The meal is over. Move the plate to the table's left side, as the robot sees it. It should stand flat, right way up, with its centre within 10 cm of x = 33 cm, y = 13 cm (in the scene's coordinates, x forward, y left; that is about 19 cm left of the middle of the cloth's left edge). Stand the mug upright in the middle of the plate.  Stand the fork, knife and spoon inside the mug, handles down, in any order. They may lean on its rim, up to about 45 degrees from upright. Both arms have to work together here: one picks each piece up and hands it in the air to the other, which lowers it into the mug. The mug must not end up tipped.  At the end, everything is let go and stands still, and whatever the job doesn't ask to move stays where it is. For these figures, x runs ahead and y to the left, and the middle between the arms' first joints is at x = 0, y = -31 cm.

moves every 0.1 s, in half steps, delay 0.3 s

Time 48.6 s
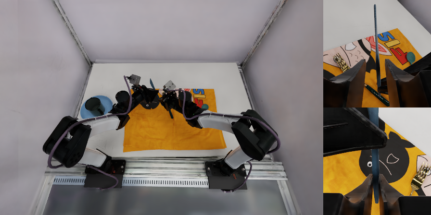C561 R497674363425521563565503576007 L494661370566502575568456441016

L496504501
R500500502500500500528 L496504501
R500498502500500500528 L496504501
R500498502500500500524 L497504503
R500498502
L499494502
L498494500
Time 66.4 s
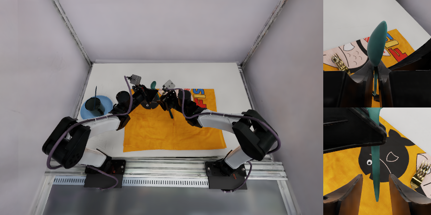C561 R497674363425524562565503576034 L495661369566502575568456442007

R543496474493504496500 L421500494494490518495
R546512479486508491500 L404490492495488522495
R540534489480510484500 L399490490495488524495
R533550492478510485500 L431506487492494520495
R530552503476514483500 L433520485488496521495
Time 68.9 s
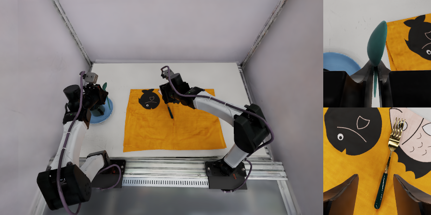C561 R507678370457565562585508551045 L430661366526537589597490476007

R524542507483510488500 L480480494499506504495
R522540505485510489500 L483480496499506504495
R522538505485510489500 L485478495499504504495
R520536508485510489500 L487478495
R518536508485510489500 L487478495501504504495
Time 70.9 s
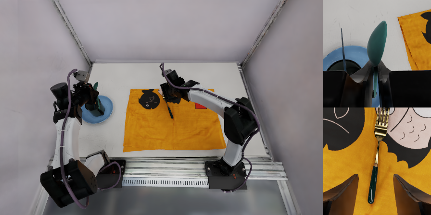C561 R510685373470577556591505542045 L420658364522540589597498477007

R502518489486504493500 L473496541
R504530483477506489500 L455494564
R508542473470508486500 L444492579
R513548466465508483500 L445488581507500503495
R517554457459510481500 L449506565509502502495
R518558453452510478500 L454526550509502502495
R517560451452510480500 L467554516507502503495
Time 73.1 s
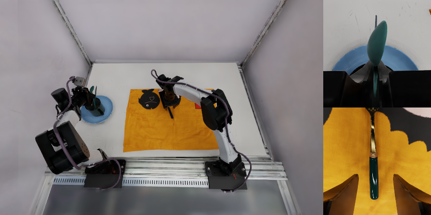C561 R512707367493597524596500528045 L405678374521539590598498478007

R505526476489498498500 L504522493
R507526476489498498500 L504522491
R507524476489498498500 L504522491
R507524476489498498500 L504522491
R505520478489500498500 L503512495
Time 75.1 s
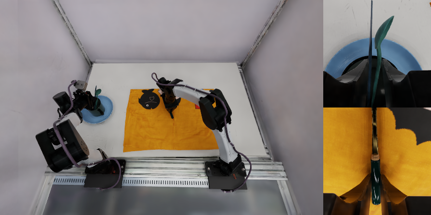C561 R513711364492598520596502528011 L405682372521539589597497478020

R473394515532486523490 L548446440503512493500
R467388518544482529490 L580464455501516485500
R466408520541482527490 L582490473496516482500
R459424526543480527490 L592500481495516479506
R456434531544478529490 L594494490497514478506
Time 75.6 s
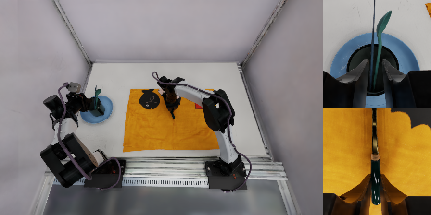C561 R514705362492598520596502529011 L404673363520536591598498479020

R460440530543480527490 L591488493499512480505
R456428531548478530490 L593480495503510479500
R447416537553478535490 L586474499506508480500
R447416537551478533490 L578476500506504482500
R445414537551478535490 L577472503506504482506
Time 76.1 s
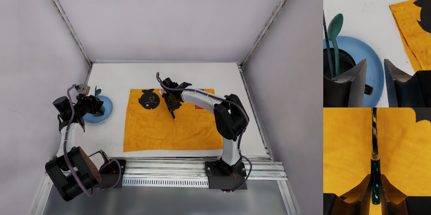C561 R513700360480592533592507538011 L421673360534534587594488468025

R443412538553478535490 L577470505506502482506
R448416535551480533490 L571472506506500482505
R448410533551478535490 L574472508506500482500
R445404535554478537490 L574470508508500482500
R447404535553480535490 L568470509509498484500
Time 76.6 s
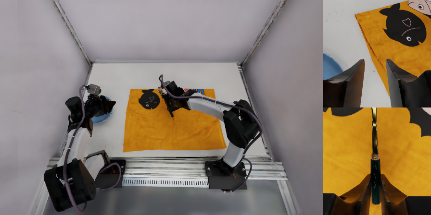C561 R510696360465582546587510548011 L438671359547529584588478459031

R444400533556480536490 L572466508510498481506
R444396532556478538490 L572462510512498481506
R446398531554478537490 L566462511512498481500
R448392531556478536490 L571462512512498481500
R446388531558478538490 L571464514510498479500
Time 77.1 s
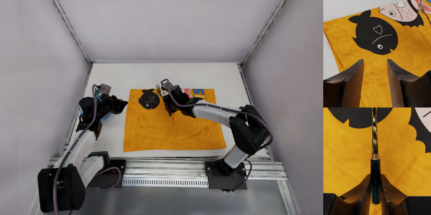C561 R507692360452568555581511558011 L454669358556524580582469452034

R449388528556480536490 L569468513510498479500
R448386524556480538490 L571466512509498477506
R448380522558478540490 L571462514511496477506
R452382521557480540490 L569460513512496479505
R457388520549484534490 L569458525512496479500
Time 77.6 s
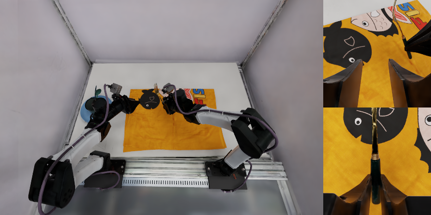C561 R504689360439552560574509567011 L470667357564516575575463445037

R464392521541488527490 L564454537514494480500
R470402521534492523490 L559450544514492480500
R475414518529494518490 L551438550516492482500
R479420515524496517490 L539428553519490483500
R481424515524496515490 L529430553519490485500
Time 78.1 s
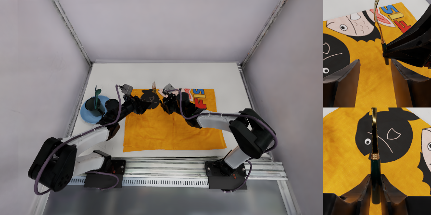C561 R500684361429536561567507574011 L484670358569514571569457442042

R483428514522498515490 L525440546516490488500
R484438512517498512490 L523448536514492489500
R486456509512498509490 L522450532512492491500
R489474507507500504490 L521450530512492491500
R493486506 L519450530512492491500
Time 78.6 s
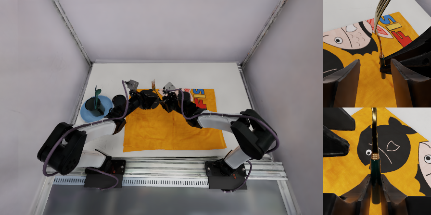C561 R499678362427528562566504575011 L491667364568510572568456442042

R497494505 L519452530512494491500
L517454527510494491500
R503506503 L513454522510494491500
R502508501 L510454518510494491500
R502508501 L509456514510494491500
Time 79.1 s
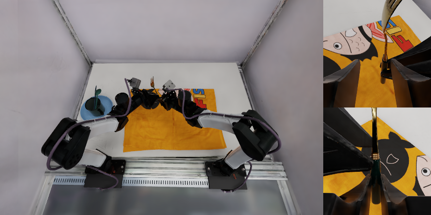C561 R497673363425522563565502576011 L493667367568509573568456442042

R502508501 L509456514510494491500
R502508500 L509456514510494491500
R502508500 L507460513510494491500
R502508500 L502472510507496494500
R502506500 L499486506
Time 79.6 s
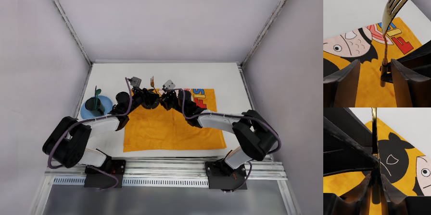C561 R497673363425522563565502576011 L494666368568508573568456441042

R502506500 L500496502
R502506500
R502506500
R502506500
R502506500
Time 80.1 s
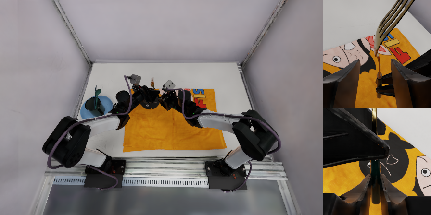C561 R497673363425522563565502576011 L494661370566503575568456441042

R500504500
R500504500
hold
hold
hold
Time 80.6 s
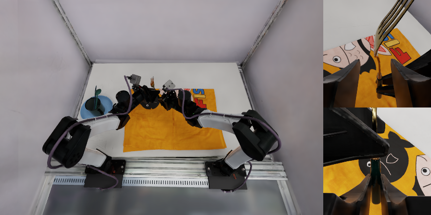C561 R497674363426522563565502576011 L494661370566503575568456441042

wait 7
L500502498500500500460
L498502500500500500460
L498504500500500500471
L496504501500498502495
L496504501500498500495
L496504501500498500495
R500498500500498502524 L496504501
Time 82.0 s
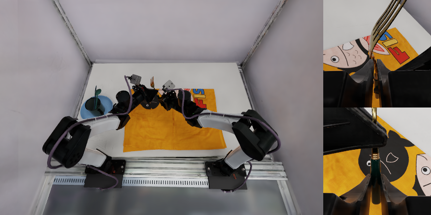C561 R497674363426523563565502576011 L495661369567502574567456441006

R500498500500498502524 L496504501
R500498500500498502522 L496504501
L496504501
L496502501
L496504501
hold
R510498489 L472500502499496506495
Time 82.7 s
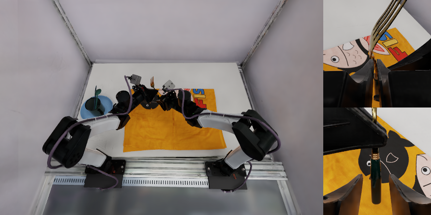C561 R497674363426523563565502576034 L495661369567502574568456441006

R522496479 L446496504497492513495
R534494468 L421494504496488517495
R546490459 L406488501497488521495
R552486457 L405492497495490524495
R544494467 L432508491490496521495
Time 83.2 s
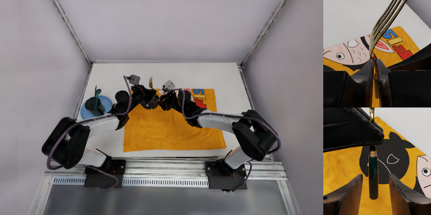C561 R497674362425522562564503576034 L491662370564505577571457444006

R546506467495502495500 L434516491487498522495
R547516462492502492500 L434514491487498522495
R554522457491502490500 L419506494489496523495
R547518462492502492500 L437492494494498520495
R535520475492500494500 L439482494496500519495
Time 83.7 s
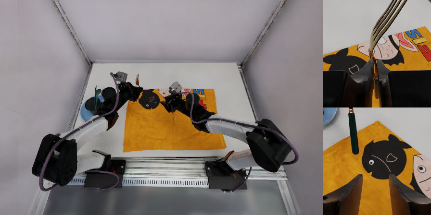C561 R503667357424517563564502577034 L474660372554513583581464453006

R523530484492500492500 L437476496496500519495
R520538487489500490500 L420472500497496521495
R518538488489500490500 L436472500498498517495
R516534488492500492500 L440474498498500517495
R516532488492500492500 L439478496496502519495
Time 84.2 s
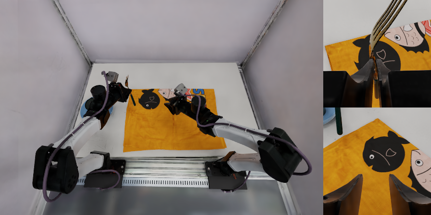C561 R507665353424517563564502576034 L458663373544524586588472462006

R514526491494502493500 L423474497497498521495
R509514494 L440470498500500516495
R506502499 L442470497500500516495
L439474496498502517495
L424472499496498519495
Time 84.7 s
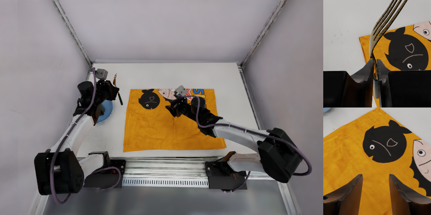C561 R509670351425522562564503576034 L442662374534532589594481471006

L439472502498500517495
L443480509495502515495
L443488513495504513495
L427484521494502512495
L446480517498504509495
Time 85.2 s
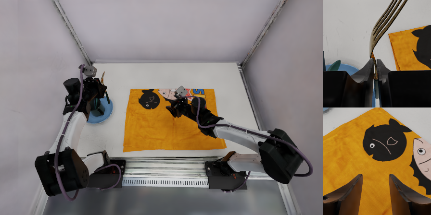C561 R509670351425523562564503576034 L427659375523536590597492478006

L454488523499508506495
L458500530500510502495
L464502529500510500495
L476522512504510499495
L496530491508512500495
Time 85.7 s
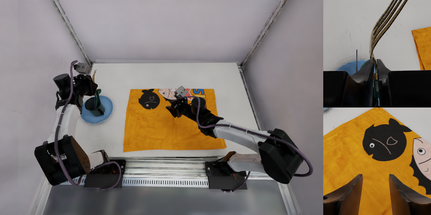C561 R509670351425523562564503576034 L414661378517541590598498482006

L504540481511512502495
L505546476506510501495
L506534480508510500495
L504520489511510502495
L503522487510508500495
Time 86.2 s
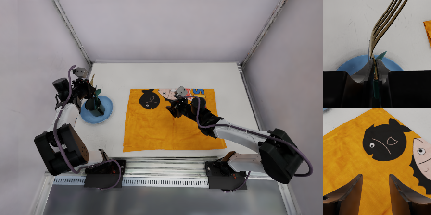C561 R509670351425523562564503576034 L409671378518544588598496482006

L507526484506508499495
L506532482501506496495
L504534483497506497495
L505528487497506497495
L506518492500508498495
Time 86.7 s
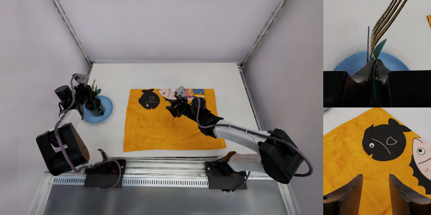C561 R509670351425523562565503576034 L408676376519539590598499480006

L506512492501508498495
L506514492503508497495
L506512492501506496495
L509506494501508496495
L510498498501508498495
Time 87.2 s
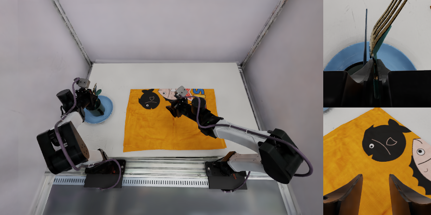C561 R509670351425522563565503576034 L408682374518541589598499481006

L508496498503508497495
L508496498503508497495
L510498498501508496495
L510500498501506496495
L508502498
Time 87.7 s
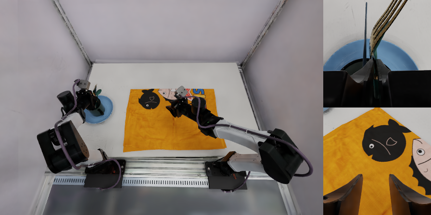C561 R509670351425522563565503576034 L407683373518541590598499481006

L505502497
hold
hold
hold
hold
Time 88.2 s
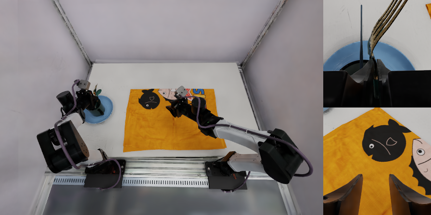C561 R509670351425522563565503576034 L409683373522539589597498477006

L498500500498498500515
L498500500500498500515
L498500500500498500514
hold
hold
hold
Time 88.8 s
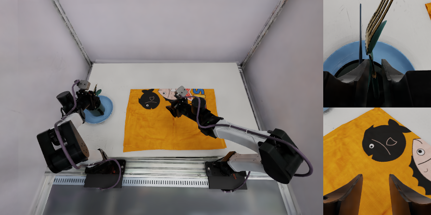C561 R509670351425522563565503576034 L409683373522539589597497477019

hold
L494488483
L490476465
L486446440492500502509
L488422423486504503509
L497406415476508503518
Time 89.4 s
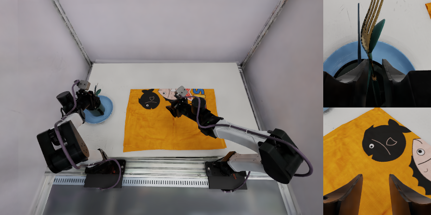C561 R509670351425522563565503576034 L408683372521539589598497478020

L499398416470510505512
L511438434473510498509
L523484449476510493500
L529518465479510488500
L526518478486508491500
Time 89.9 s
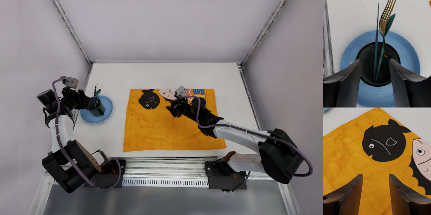C561 R509670351425522563565503576034 L401664361515544588598503482039

L518504488493508496500
L513496495497506497500
L510492498500506498500
L507488503
L503486503
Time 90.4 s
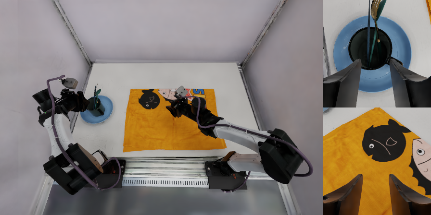C561 R509670351425522563565503576034 L404666356518552583598498480040

L501492504
L500496502
hold
hold
hold
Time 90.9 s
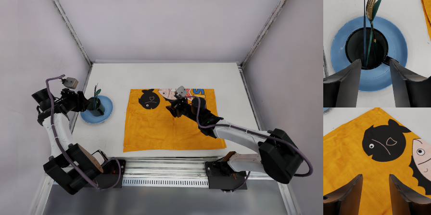C561 R509670351425522563565503576034 L405665356520552583597497478040

hold
hold
hold
hold
hold
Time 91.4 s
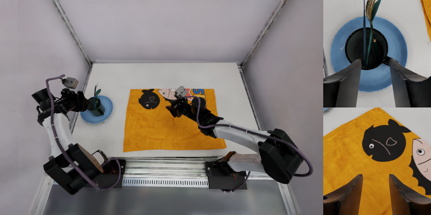C561 R509670351425522563565503576034 L405665356520552583597497478040

hold
hold
hold
hold
hold
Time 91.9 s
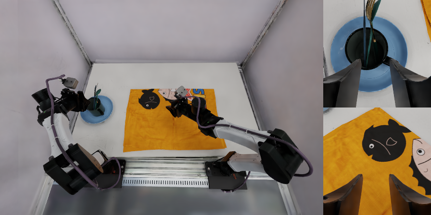C561 R509670351425522563565503576034 L405665356520552583597497478040

done
